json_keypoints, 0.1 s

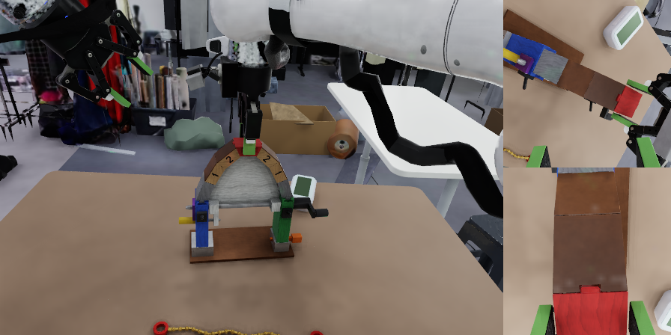R 536 3 283, 1 0 -100, 99 14 1, 53. L 463 196 412, 42 -53 -74, 57 -48 67, 60. Camera -115 16 593, 87 -3 -49, -1 -100 6
{"right": {"points": [535.6, 3.1, 402.9, 500.2, -2.4, 282.7, 572.6, 7.9, 283.2]}, "left": {"points": [413.2, 259.5, 500.7, 486.3, 176.9, 438.8, 440.6, 215.1, 385.5]}}

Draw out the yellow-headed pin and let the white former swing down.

{"right": {"points": [535.3, 3.2, 403.2, 497.0, -2.6, 282.9, 575.4, 8.6, 283.5]}, "left": {"points": [413.2, 259.5, 500.6, 485.5, 177.5, 437.9, 441.5, 214.4, 386.3]}}
